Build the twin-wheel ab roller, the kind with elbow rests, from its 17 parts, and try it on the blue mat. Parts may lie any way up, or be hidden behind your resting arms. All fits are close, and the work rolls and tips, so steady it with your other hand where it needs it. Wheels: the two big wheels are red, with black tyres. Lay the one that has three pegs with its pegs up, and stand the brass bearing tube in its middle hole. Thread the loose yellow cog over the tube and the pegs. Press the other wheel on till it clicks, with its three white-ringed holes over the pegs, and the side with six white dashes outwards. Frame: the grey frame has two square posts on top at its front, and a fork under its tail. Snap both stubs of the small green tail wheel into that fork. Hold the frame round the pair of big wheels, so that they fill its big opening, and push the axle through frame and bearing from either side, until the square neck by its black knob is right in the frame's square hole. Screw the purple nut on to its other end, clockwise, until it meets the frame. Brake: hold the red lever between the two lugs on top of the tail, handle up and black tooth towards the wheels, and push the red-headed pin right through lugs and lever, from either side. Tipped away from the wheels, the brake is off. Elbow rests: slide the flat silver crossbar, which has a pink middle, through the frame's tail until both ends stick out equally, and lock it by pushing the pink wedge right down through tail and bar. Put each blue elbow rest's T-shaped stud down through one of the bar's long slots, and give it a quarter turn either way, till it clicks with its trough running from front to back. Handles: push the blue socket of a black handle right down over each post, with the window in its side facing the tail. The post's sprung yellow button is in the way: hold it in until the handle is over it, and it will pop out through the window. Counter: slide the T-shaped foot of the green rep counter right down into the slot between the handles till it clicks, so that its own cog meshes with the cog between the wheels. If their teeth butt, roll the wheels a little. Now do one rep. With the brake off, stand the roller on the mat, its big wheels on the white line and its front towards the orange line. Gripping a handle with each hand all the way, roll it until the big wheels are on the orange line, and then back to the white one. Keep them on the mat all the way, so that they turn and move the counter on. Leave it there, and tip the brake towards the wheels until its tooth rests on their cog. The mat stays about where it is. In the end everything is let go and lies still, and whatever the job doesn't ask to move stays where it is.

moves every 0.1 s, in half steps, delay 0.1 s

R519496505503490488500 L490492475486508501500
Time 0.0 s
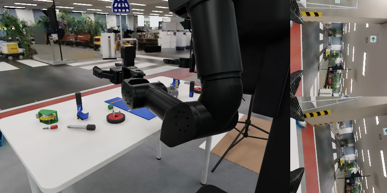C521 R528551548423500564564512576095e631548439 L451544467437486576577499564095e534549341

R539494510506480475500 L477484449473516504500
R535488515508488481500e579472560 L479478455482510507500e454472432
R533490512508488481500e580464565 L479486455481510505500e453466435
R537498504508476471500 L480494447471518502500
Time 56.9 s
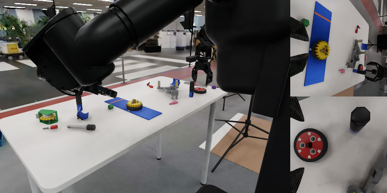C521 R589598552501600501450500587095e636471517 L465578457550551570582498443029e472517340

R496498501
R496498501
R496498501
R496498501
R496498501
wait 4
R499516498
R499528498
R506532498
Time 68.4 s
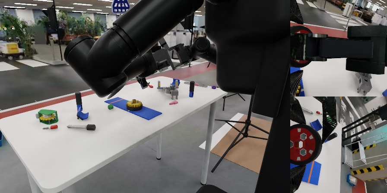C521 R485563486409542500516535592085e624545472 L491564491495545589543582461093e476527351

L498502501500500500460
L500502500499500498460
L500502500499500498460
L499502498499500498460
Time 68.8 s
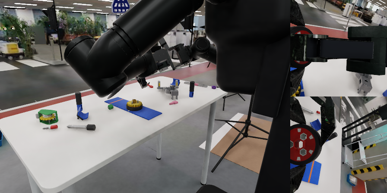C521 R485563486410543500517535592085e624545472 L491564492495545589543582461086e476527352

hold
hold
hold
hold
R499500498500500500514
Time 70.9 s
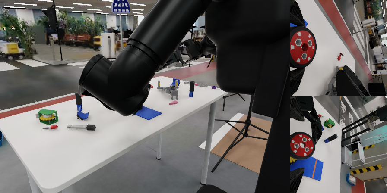C521 R496557486409542500516535592095e634542472 L489575489501535594598517492086e488535343

L488556489509498483490
L497532492506500488490
L495526497504498492490
L497518502503500495490e521514507
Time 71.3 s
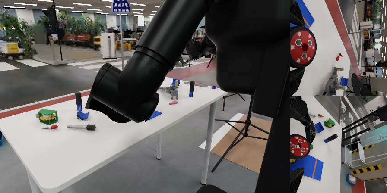C521 R496557486409542500516535592095e634542472 L487582487504529596600505494086e493538342

L500524500502500493490
L497516500503498495490
L498516501502498496490
L501514502502500496490
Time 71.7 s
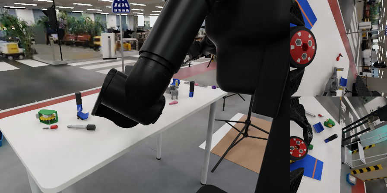C521 R496557486409542500516535592095e634542472 L487586487504528596600502495086e496541343

L501514502
L500514500502500496490
L503508500
hold
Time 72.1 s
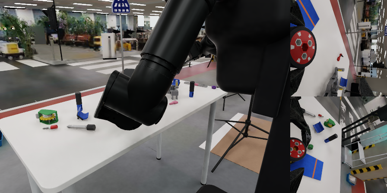C521 R496557486409542500516535592095e634542472 L487589487505526596600500495086e497542344

hold
hold
L500498503502500496490
L498498501502500493490
L494500499
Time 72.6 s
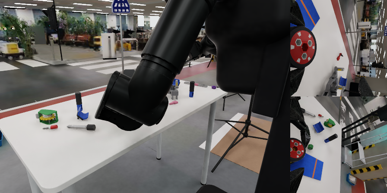C521 R496557486409542500516535592095e634542472 L487589488506526596600498495086e498542345

L496502501
L498506501
L498506501
L500508500
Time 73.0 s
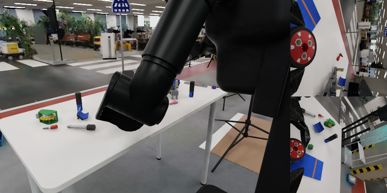C521 R496557486409542500516535592095e634542472 L487590487506525597600497495086e498542345

L500510500
L501510502
L501510502
L501504502
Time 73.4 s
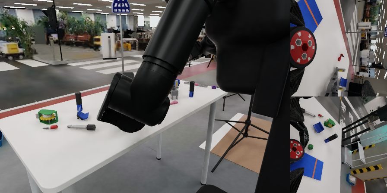C521 R496557486409542500516535592095e634542472 L487592487506525597600496495086e499543346

hold
hold
hold
L500504503
L501510502
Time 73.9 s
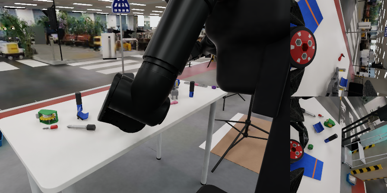C521 R496557486409542500516535592095e634542472 L487593487506525597600497495086e499543346

L500510500
L502514499
L500520497
L502520496
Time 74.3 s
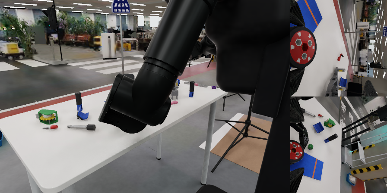C521 R496557486409542500516535592095e634542472 L487593488506524597600497495086e499543347

L502516496
L500508497
L500506497
L500504497
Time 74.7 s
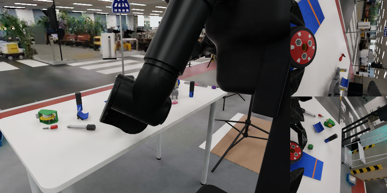C521 R496557486409542500516535592095e634542472 L487595488506525597600497495086e500544347

L502504499
L502504499
L502504499
L500504500
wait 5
L500490500
L500478500
L500466500
L498454504
L495460507
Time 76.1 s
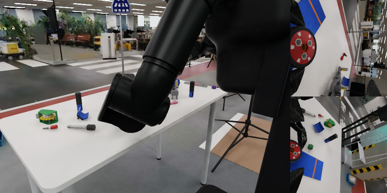C521 R496557486409542500516535592095e634542472 L488593487506527596600496495086e499543346

L495472507
L494484505
L494482505
L494482505
L495482507
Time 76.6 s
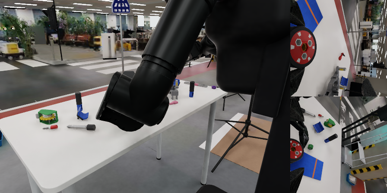C521 R496557486409542500516535592095e634542472 L487591487506527596600496495086e498542345

L497486505
L497492502
L497494502
L498496501
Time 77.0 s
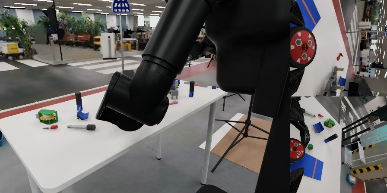C521 R496557486409542500516535592095e634542472 L487590488506526596600497495086e498542345

hold
hold
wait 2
R522492515 L501492492491496495490
R546482532 L499484483481490489490
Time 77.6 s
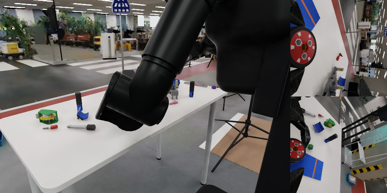C521 R497557487409542500516536592095e635542472 L487589487505527596600496496086e498542345

R545484534 L503478485485492491490
R545484534 L506478485485492491490
R552478533 L504482479481490489490
R545482534 L503478485487492493490
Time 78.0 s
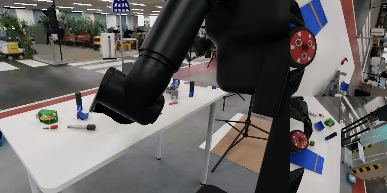C521 R506553493409542499516536592095e643538474 L486587484501539592599488504086e495539341

R545484534 L503480485487490493490
R551480536 L504484479481488489490
R543484535 L503480485485492491490
R521494517 L496476483485488491490
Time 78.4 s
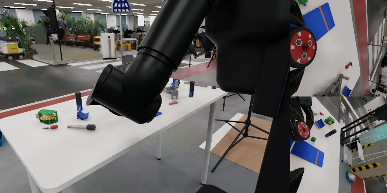C521 R515549500409542500516536592095e650533475 L487583480497550587597482514086e494538340

R506498501 L493478475481484489490
R500498497 L498480488492464455490
R499496498 L496488501505442422490
R499496498 L496506498507434410490
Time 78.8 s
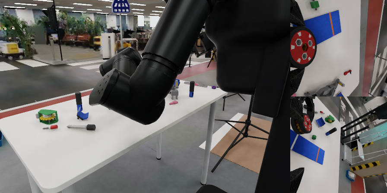C521 R517549501409542500517535592095e652532475 L487579477494558581586461534086e498541343

L493512495505434409490
L498510494506434408490
L499510496506434408490
L503512495506434408490
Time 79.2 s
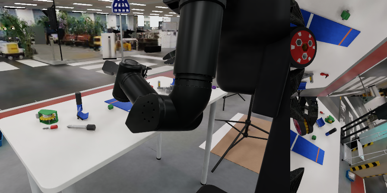C521 R517549501409542500516535592095e652532475 L486579477493558581521422558086e520550348

L506508498509434409490e601508530
L501512494495452443490e551502523
L497516492477472475490
L498510517477478487490
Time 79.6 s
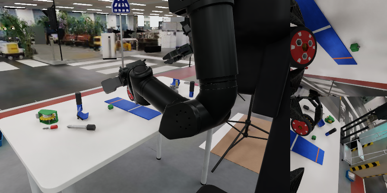C521 R517549501409542500516535592095e652532475 L484582475490565576458428556086e536552354

L500512536480478488490e484504556
L507520538478478489490e461504551
L505520532479482493490
L511514527486490496490
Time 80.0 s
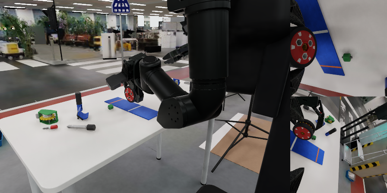C521 R517549501409542500516535592095e652532475 L482587478484577561441442557086e534553364

L509514518492494496490e472500520
L506516511496496498490e468500505
L504518505494498499490
L505516503494498499490
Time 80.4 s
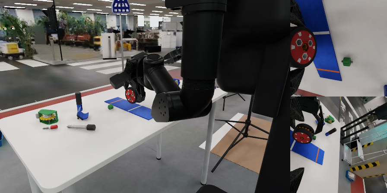C521 R517549501409542500516535592095e652532475 L482590481483581556436448557086e529553369

L504514505497496500490
L505516506497496500490e466498499
L505514503e453496496
L502504503
